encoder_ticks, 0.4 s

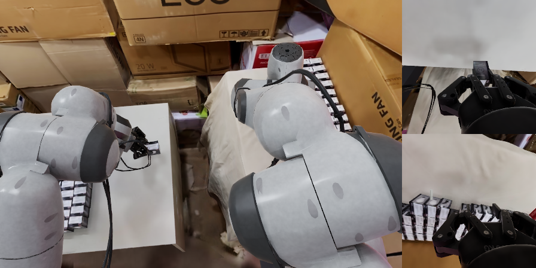R joints -110 -27 113 -135 24 146 60, 525 -331 312, 7 -21 -98, 96 29 0, 57. L joints -20 49 10 -115 -80 144 147, 527 158 81, 3 -49 -87, 100 8 -1, 32. Camera 71 -22 1136, 43 -4 -90, -8 -100 0
796,1738,3334,513,2321,3711,2732,57,1821,2604,2167,745,1140,3683,3724,32

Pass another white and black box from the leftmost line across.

727,1649,3348,601,2395,3617,2858,57,1821,2604,2166,746,1138,3683,3725,0
